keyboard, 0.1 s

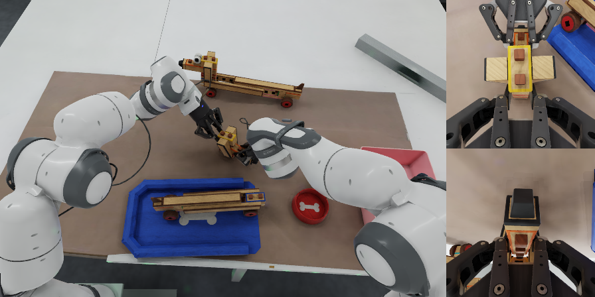R 78 926 539, -55 76 34, -51 1 -86, 32. L 5 892 584, 58 73 -35, -52 0 -86, 31. Camera 975, 2 86 51, 100 -2 0

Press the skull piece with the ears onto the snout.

R> a2 s1 x32 L> d2 s1 x31
